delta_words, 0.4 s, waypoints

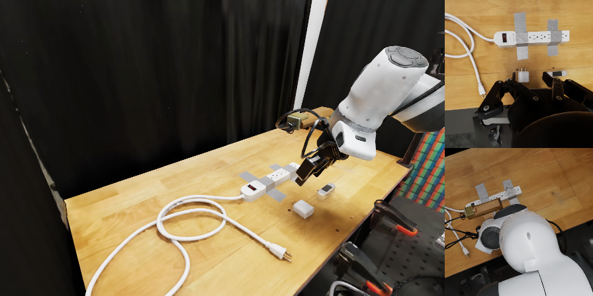R 245 345 507, -20 94 29, 81 0 58, 72. Camera 460, 1 45 89, 100 -3 0

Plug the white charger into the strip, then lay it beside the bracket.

done
